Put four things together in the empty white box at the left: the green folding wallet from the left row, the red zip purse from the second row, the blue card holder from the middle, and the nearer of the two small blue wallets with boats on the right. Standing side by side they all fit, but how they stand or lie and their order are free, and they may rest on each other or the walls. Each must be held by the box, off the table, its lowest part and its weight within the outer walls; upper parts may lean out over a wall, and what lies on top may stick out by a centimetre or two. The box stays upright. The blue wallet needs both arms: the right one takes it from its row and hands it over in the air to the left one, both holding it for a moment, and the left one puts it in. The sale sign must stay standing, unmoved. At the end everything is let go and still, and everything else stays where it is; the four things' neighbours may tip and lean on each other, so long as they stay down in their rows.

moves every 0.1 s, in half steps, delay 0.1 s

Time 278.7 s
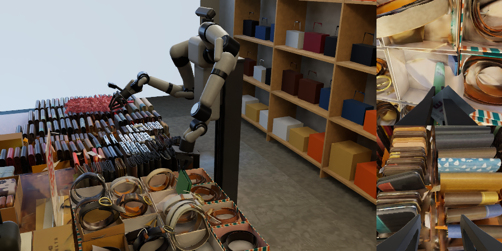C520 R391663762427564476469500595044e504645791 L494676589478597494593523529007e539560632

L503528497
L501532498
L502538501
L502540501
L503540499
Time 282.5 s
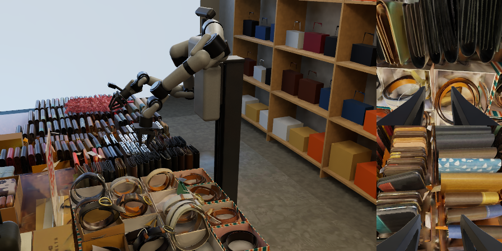C520 R391663761427564476469500595044e504645791 L450666633490599497595511531029e522559634

L413510597503498492505
L406504591500496494505
L408506593503498492500
L412508599503498492500
L413508597503498492500
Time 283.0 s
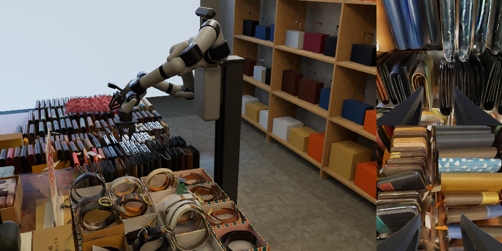C520 R391663761427564476469500595044e504645791 L426667656494600499595506532033e500569642

L410506599503498492500
L418508587500498494500
L429512580500498494500e435542569
L461534552e460546550
L487554527
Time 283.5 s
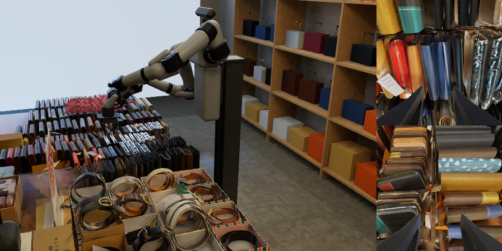C520 R391663761427564476469500595044e504645791 L405669676496600501595503531033e483578656

L505542510
L506516500
L497496501
L496494499
L498496499
L499496497
L499496497
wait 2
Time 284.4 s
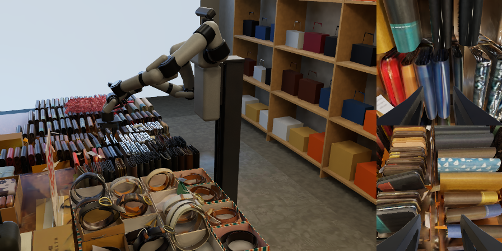C520 R391663762427564476469500595044e503645791 L406676678500600501595500532033e480583659

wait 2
B505501500
B510503500
B514505500
B516506500
B517507500
B517508500
B517508500
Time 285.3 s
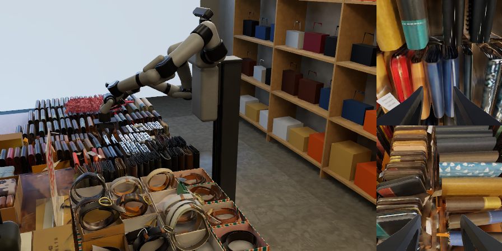C520 R388663759427564476469500595044e500645789 L403676675500600501595500532033e477583657

B517508500
B517508500
B517508500
B517508500
B517508500
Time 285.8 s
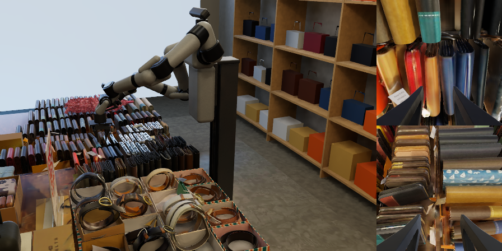C520 R383663755427564476469500595044e496645785 L398676671500600501595500532033e473583653

B517508500
B517508500
B512506500
B508504500
hold
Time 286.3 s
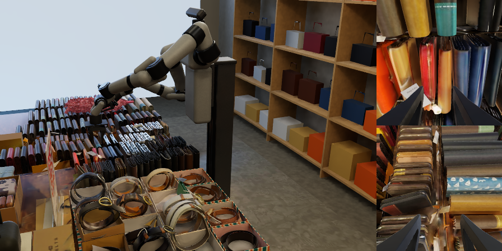C520 R379663752427564476469500595044e492645781 L394676668500600501595500532033e469583650

hold
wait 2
L485516499
L473534499
L482548509
L500554525505506497500
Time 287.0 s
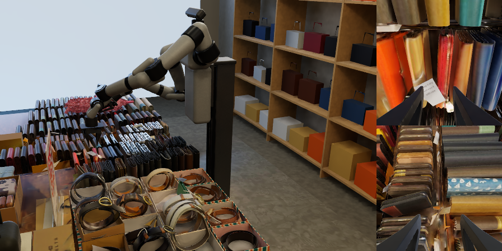C520 R379663751427564476469500595044e491645781 L390679663498600498594503535033e467585652

L504546518504504499500
L501536509
L497532508
L498532512
L502524513
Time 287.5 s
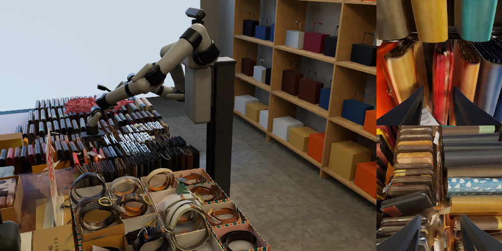C520 R379663751427564476469500595044e491645781 L390689665499600499594501534033e465591657

L501512511
L497502508
L497500508
L497500508
L497500508
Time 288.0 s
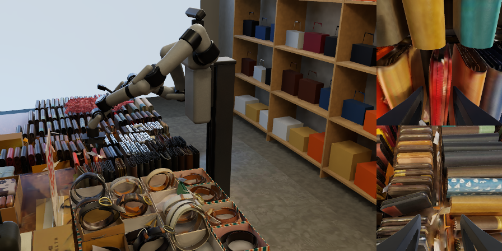C520 R379663751427564476469500595044e491645781 L390691665500600500594500534033e465593658

L498500506
L501500504
hold
hold
L499500502500500500466
L499500502500500500466
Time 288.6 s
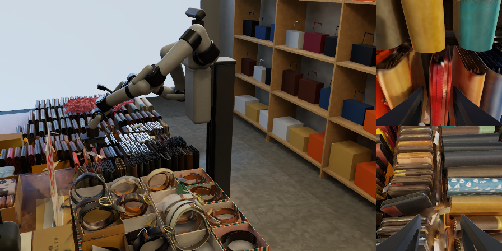C520 R379663751427564476469500595044e491645781 L390691666499600500594501534019e465593658

L499498502500502500481
L500498500500502500489
L501498498500500500489
L501498498500500500489
R508498509508488496500 L500476500
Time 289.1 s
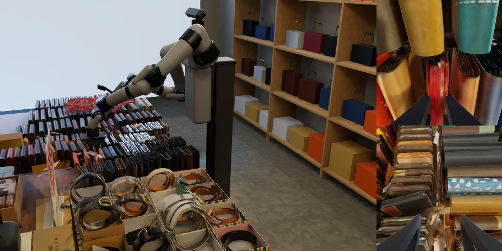C520 R379663751427564476469500595044e491645782 L390691666499600500594501533012e465592658

R515500518513476492500 L500452500
R519498525518472491500 L497422497
R520498522517472493500 L496406492
R521498520515470492500 L500390487498494499490
R522502522516470491500 L504382487497494497490
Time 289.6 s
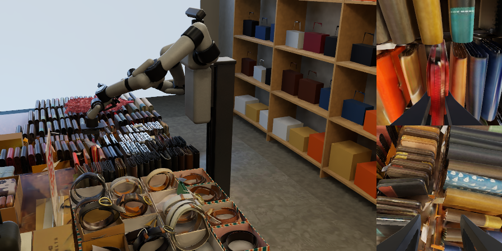C520 R382663756436571471451491586044e489638795 L389676668498600502595502530011e468584651

R522504522518472491500 L534400454497494497490
R521500518517472493500e488438568 L564422422496494499490
R523502518516470490500e489434566 L594452394496492499490
R522504522518470491500 L602466382494490498490
R522504524518472491500 L603470384496492499490
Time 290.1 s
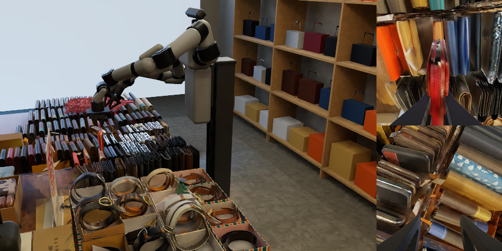C520 R388663763450580467428483568044e487623812 L405657655499600501596500530011e482567636

R524506523518472491500 L596468393497494501490
R522504522518472491500 L598474400498498506490
R522506524518472491500 L602482401498498508490e616462460
R521506526518472491500e495444528 L606488402498496508490e617466469
R522508528518472491500e496450524 L606494400496496507490
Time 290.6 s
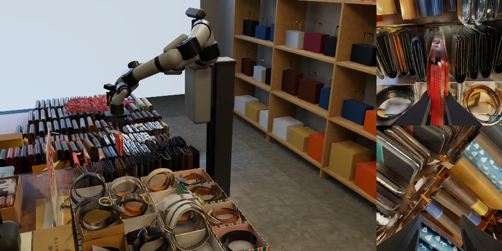C520 R392663768462587469414480548044e486612820 L427653634496600500595504530011e505557625

R528510524516472489500 L610496403496498507490
R530512523517472487500 L607490405495498509490
R525510525518472489500 L601486403495498509490
R521506526518472491500 L603488403495498509490
R524508525516474490500 L605490404495498509490
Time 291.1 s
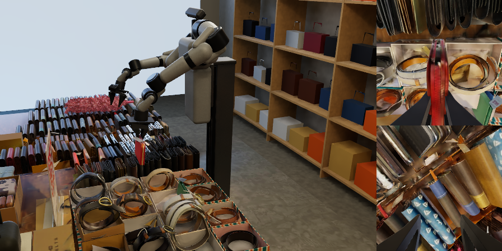C520 R397664775478594476403482519044e487604824 L456653610488599499595512528011e531549625

R524508525516474489500 L609492399495496509490
R523506526516474489500 L610492401496496507490
R520504528518472491500e516514497 L613496406496498505490
R523504526518472491500e518518495 L601514417496498505490
R520500523513476492500 L589530428496498505490
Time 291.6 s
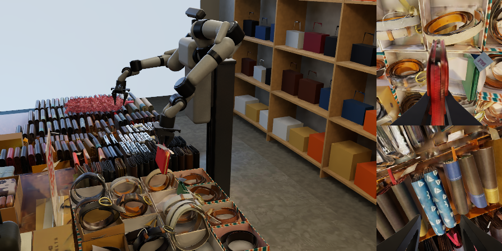C520 R403665781490598486401489495044e489603825 L479651589481598495594520528011e543546628

R513496523515474494500 L556562464
R517502525517474493500 L525582487
R521512526516474490500 L503584503
R518514521516474490500e503508497 L499574504
R511530518510488495500e501514496 L506554489
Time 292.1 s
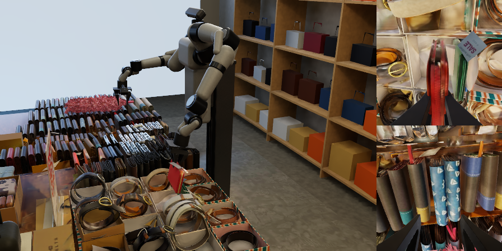C520 R407667786499600499406499467044e490604824 L489669582479598496593521529011e537553624

R506542508 L509540480
R499524504 L504520482
R499506504 L499504491
R497498503 L497498497
R497498501 L497496495
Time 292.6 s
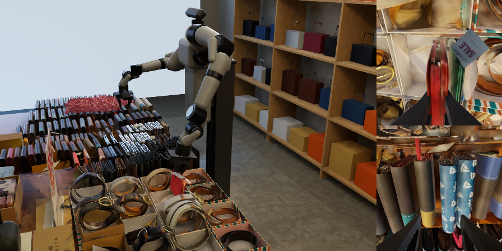C520 R408672787501600499406501467044e490606824 L491675580481598495593520529011e533557622

R496496501 L497496497
R495496503 L497496495
R497498501 L497496495
L497496495
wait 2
R491516508500496500488 L497502497
R482534515500494500488 L492506493499498502490
R489546515501496498490 L493514496
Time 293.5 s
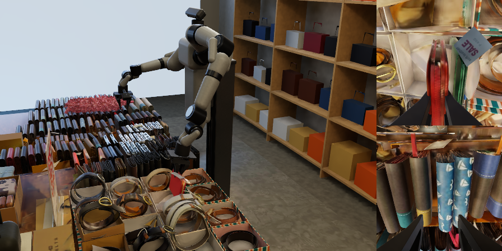C520 R406676789500600499406500465032e489605824 L489675578479598494593522529011e532558622

R491542508e482504496 L500522500
R493536502e487510494 L505532504
R492528497 L501534503
R492522499 L501540503
R497526501 L503542503
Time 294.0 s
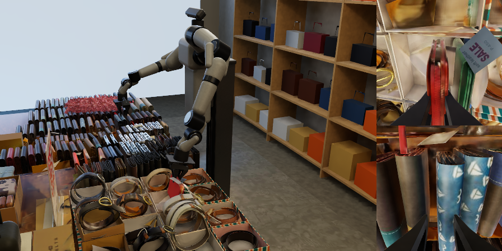C520 R404685789499600499407499463029e485605824 L489682578479598494593522529011e529563620

R503530503 L505544504
R511538506e493506496 L505546504
R520534509503502492500e501512496 L503530503
R522522505501502492500 L504512506
L504502501
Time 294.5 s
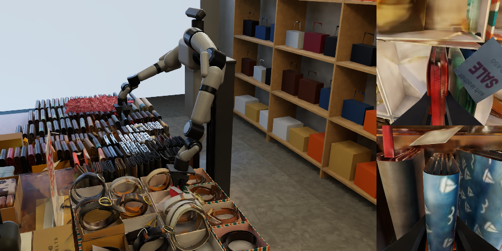C520 R405691789500600500407500463029e482605823 L489690578480598494593521529011e526569619

R498494499
hold
R504500499
hold
hold
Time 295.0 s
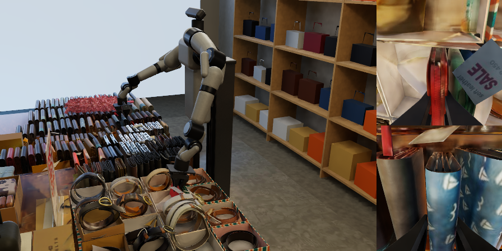C520 R405691790500600500407500463029e482605823 L490690578480598494593521529011e526569619

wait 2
R502500501498500499471 L502498501501498498515
R500498500500500500471 L502498501501498498515
R501498498500500500481 L502498501500500500512
R500498500500502500481
R500500500500502500481
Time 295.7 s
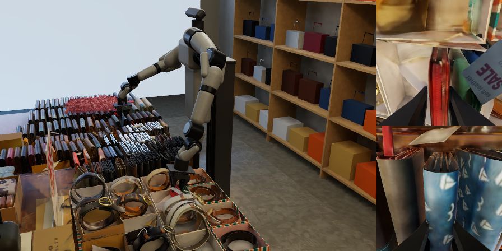C520 R405691789500600500407500462020e482605823 L489690578479598494593522530024e526568619

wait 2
R502476501 L506474502
R500454500 L509448503
R500432494494500500490 L511426499502500501500
R509424491491500497490e538526494 L513416494504500501500
R508406490489500496490 L499410516518502504509
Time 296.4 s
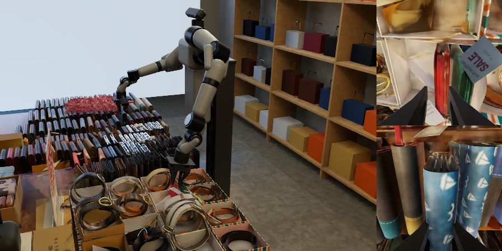C520 R403679790500600500407500464020e486607823 L490680579479598495593522530024e530562621

R508394488487500496490 L485408537532504506509
R506404468481500494490 L470430545537504510507
R506422445475500494490 L460454546535504509500
R511454417468500489490 L460474556535504508500
R510474406464500488490e477476507 L452484568537506508500
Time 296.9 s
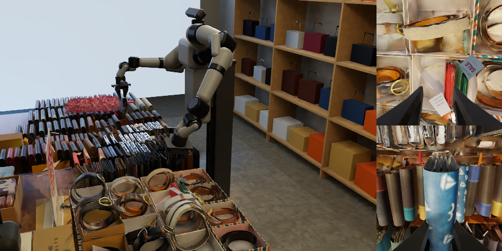C520 R407657780507598481407500464019e489610822 L484663589473593523592518534034e534555622

R513482399463500490490e472468509 L444484572537508508505
R511486403465500491490 L446484568537508508505
R514488401464500488490 L446482568537506508505
R513484399464502488490 L448484569535506508500
R504474398465502492490 L447482571535508508500
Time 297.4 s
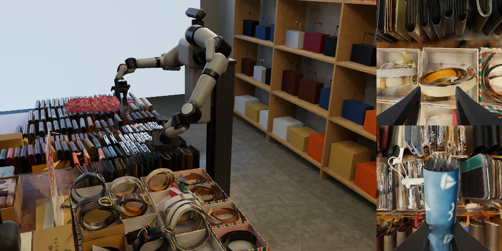C520 R412656757519586452407501465019e483607822 L471659603469581549592514536040e530560621

R506474399465500492490e458470501 L448480569537508510500
R508478401463502490490e456470498 L448482569537506510505
R506478405465502491490 L450484568535506508505
R503474402463502492490 L448482569537508508505
R499470401463502492490 L446478568537508510500
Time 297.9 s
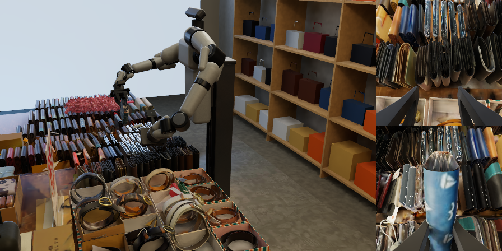C520 R417653729529561426406502465019e474606819 L456654621466557575593507536046e524568619

R497470400462504494490 L448482569537506510500
R497470400462504494490 L450482568535506509500
R500474399461504491490 L449480570534506511505e484548497
R503474398461504491490 L448478569536506512505e484552499
R503474398461504491490 L451486570538506506505
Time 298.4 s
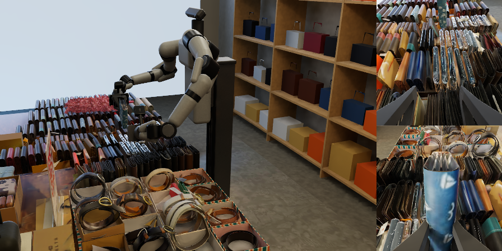C520 R419649707532534412406502466019e472619809 L443648635465531588594507535050e518578618

R504474398461504491490 L456492570537506502500
R504474398461504489490 L450488568537504504500
R506474399461504489490 L448482563535504508500
R499478439476504496490 L470492539522504503500
R495484477489502501490 L492504516509502499500
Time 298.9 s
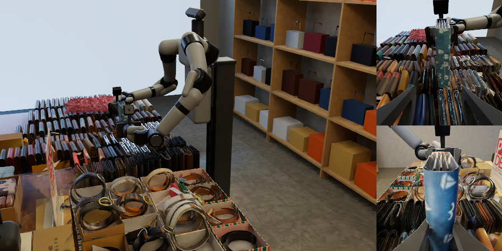C520 R423646683533502406406502467019e473634791 L431644651468501595595503532053e512590620

R489490501 L502504501
R492492499 L501502496
R494494498
R494494498
R496494499
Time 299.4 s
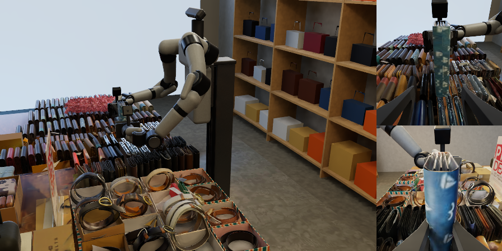C520 R422645681532500405405500468019e473635789 L430645653469499595595502531053e511592621

R497496501
hold
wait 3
L496496520
L491494541
L485492558
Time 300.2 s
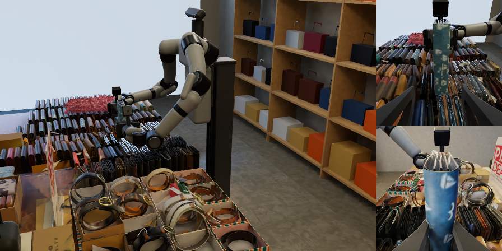C520 R422645681532500405405500468019e473635789 L430645654468499595595501532053e511592621

L482488559
L482490553499500502492
L483492551499502502492
L484494549500502500490
L484494549499500502495
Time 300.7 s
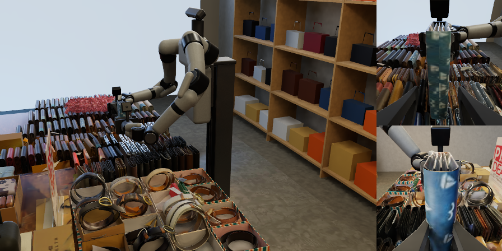C520 R422645681532500405405500468020e473635789 L427645665468500595595500532044e509591621

L489494534
L496494518
L498494506
L498494506
L498496506
L498496506
L501496504
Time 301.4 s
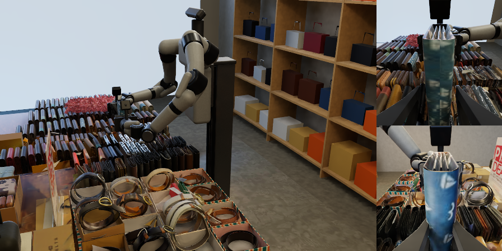C520 R422645681532500405405500468019e473635789 L425644669467500595595501533040e508591622

L499496504
hold
hold
hold
L500498500500500500460
L500498500500500500460
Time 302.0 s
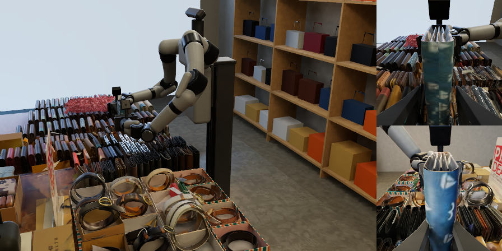C520 R422645681532500405405500468019e473635789 L425644670468500595595501532025e508591622

L500498500500500500475
L500498500500500500481
L500498500500500500481
L500498500500500500481
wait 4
R500500500500500500530
R500498500500500500530
R500498500500500500524
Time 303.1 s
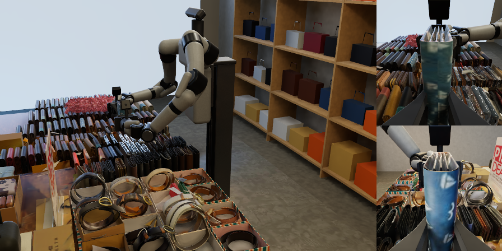C520 R422645681532500405405499468042e473635789 L425644670468500595595501532020e508591622

R500498500500500500505
hold
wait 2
R494498519 L509496472494500498490
R487498540 L520494446489500496490
R479500556502500501506 L532496424477500492490
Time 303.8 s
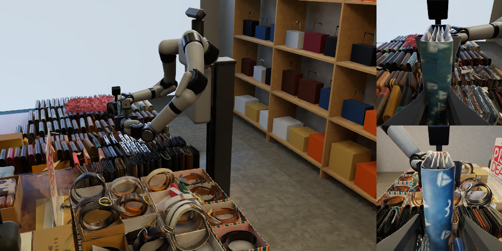C520 R419644685531500405405499469047e473635790 L427643667469503595595502531020e509588621

R485504556503500499506 L537500413470500488490
R487502557501500498506 L541498415466500487490
R487502559 L546502418465500486490
R493502534 L546502418464500488490
R499500510 L544500418464500488490
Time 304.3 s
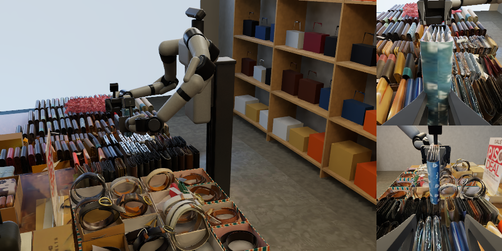C520 R415644698531501405405499469054e474632796 L437644646470532590595501531020e517574619

R504500501 L543500415464498488490
R504500501 L544500413464498488490
L544500413464498488490
R504498499 L544502413462498487490
L546502412462498487490e533468503
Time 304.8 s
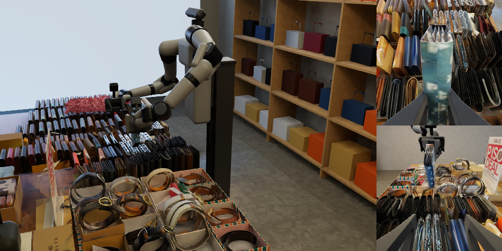C520 R415644698531501405405500469054e474632796 L448645627477562575596501529020e523563619

L544500411464496488490e533472503
L547502417466496489490
L550506420465498486490
L542500417464498488490
L542496413463496490490
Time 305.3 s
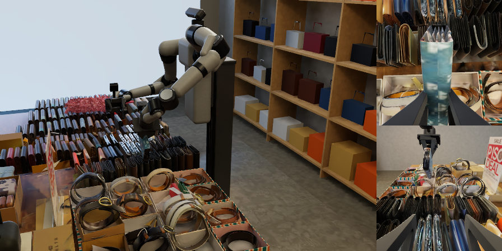C520 R415644698531500405405500469054e474632796 L458646608484583554596500529020e529557620

L544498411463496490490
L545498410463496490490
L544498411464496488490
L546498412464496488490
L545500416463498490490
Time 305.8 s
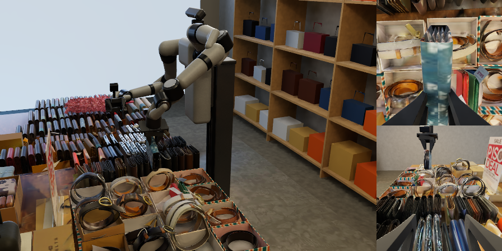C520 R415644698531500405405500469054e474632796 L468646588492597525596500529020e532553622

L544504418463498490490
L534528437470498490490
L523550455473498491490
L515574480479498493490
L506590502485500495490
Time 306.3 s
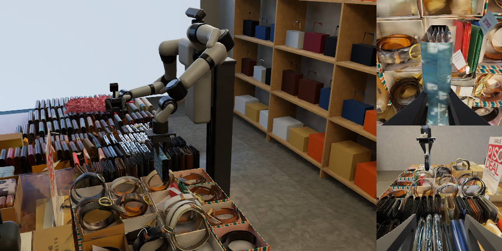C520 R415644698531500405405500469054e474632796 L477652570500600496595501531020e533553622

L499582510491500495490
L496566507493500496490
L501550498
L504540489
L506522489
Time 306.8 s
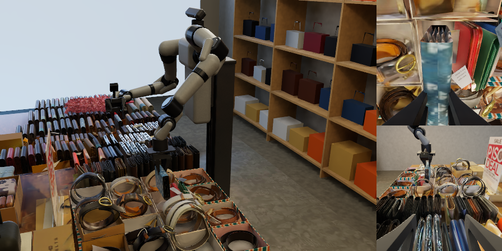C520 R415644698531500405405500469054e474632796 L477670571504599490595500531020e527560620

L504508495
hold
hold
hold
hold
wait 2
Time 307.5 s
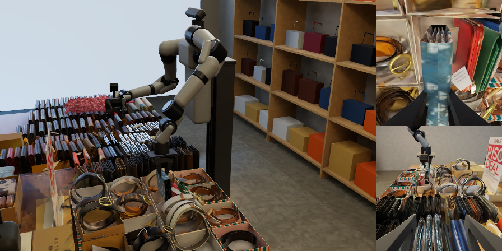C520 R415644698531500405405500469054e474632796 L478671571504599489595500531020e526562619

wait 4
L500508500
L498520499
L499526504
L499528510
L500526506502500501490
L503526499504500501490
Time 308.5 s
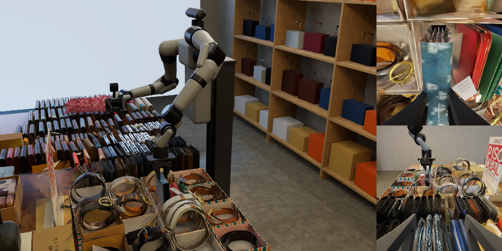C520 R415644698531500405405500469054e474632796 L477677572503599489595500531020e524566619

L506532496509500503490
L504538501515502505490
L505544504518502504490
L507546504518502504490
L506530508512502502490
